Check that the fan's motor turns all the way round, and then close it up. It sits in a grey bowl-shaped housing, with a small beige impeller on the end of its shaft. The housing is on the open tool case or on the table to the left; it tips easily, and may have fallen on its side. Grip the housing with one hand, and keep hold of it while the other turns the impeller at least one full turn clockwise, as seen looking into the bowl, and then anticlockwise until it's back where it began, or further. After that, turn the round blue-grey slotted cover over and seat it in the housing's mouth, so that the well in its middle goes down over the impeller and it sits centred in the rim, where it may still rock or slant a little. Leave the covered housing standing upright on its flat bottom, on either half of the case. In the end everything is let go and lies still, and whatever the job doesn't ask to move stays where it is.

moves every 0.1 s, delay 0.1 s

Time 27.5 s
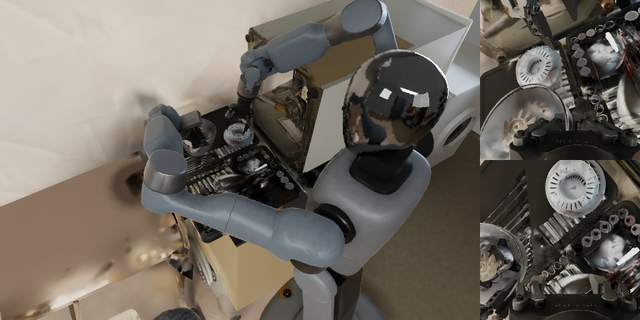C549 R493729486477597500595522479060e584607468 L466740483534580548528540413011e455652361

R502509517497518497500 L485498530506483494490
R502510518497518497500 L485506527506484494490
R503511518497518496500 L486514526505485494490
R503511518498518496500 L494527516503491495490
R503511518498519496500 L498532507502496497490
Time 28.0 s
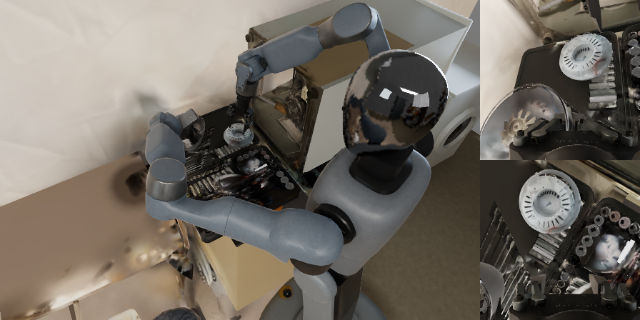C549 R495734494483599500584514447060e581612472 L458744497525573564554544429011e455661363

R503511517498519496500e494514508 L499520502
R503511518499518497500e495515509 L499506500e499513499
R502510516498518498500 L499502499e499509497
R502510517498519497500 L500502498
R503510518499519496500 L500502498
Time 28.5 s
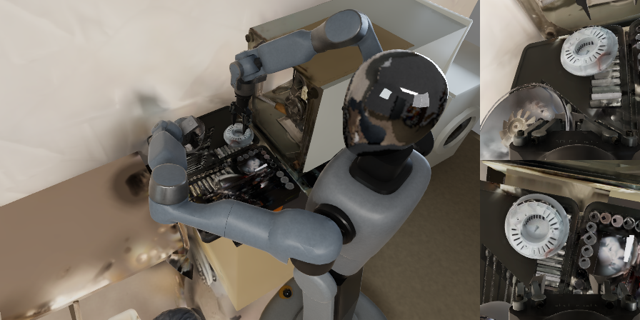C549 R497739502490599501562507422060e577618475 L457750499525571566557544431010e455667365

R503510517500518496500 L500502498
R501506511500511498500 L500502498
R501505510500509499500 L500502498
R501505510500510499500 L500502498
R501507510500510498500e489503496 L500502498
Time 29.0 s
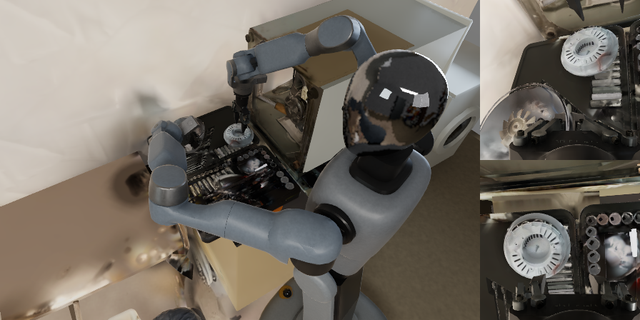C549 R498743507495600502542504409060e574623476 L457750499525571566557544431010e455668364

R501505508500507498500e488501493 L500501498
R501503508501506499500
R502503508501506499500
R502503506500506499500
R501503506500506499500
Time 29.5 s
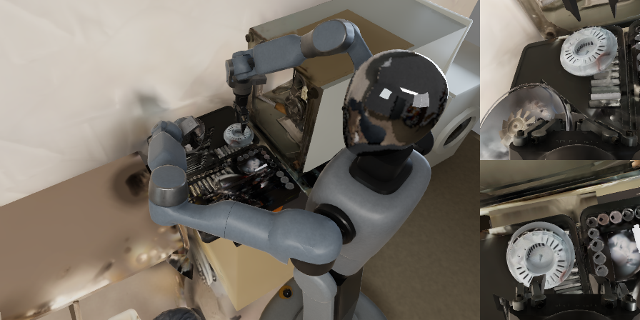C549 R499745511497600502530503405060e570624475 L457750499525571566557544431010e455668364

R500503506500505499500e489500493
R500503505500503499500e489498491
R501500504
R500499503
hold
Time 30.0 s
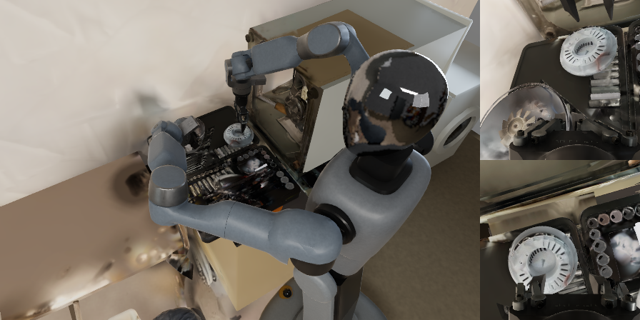C549 R499746512499600502525502403060e567625474 L458751498525571566557544431010e455668364

hold
R500508501501501500492 L500501500500500500519
R500516502501501501492 L500501500500500500519
R502529500500500500494 L500501500500500500517
R502536501500500500500e489517502 L501500501500500500505
R501528500e489513500 L501500501
